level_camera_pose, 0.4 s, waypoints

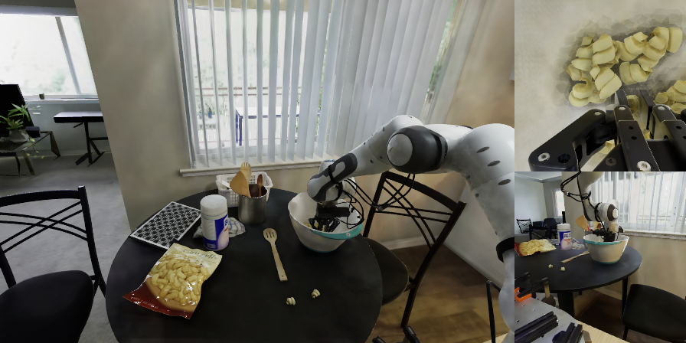R 296 713 866, 0 99 -13, -100 0 -4, 16. Camera 736, 1 42 91, 100 -2 0
R574678466500599487400500496016

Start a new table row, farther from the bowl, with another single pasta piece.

R569645467500600498400500497003
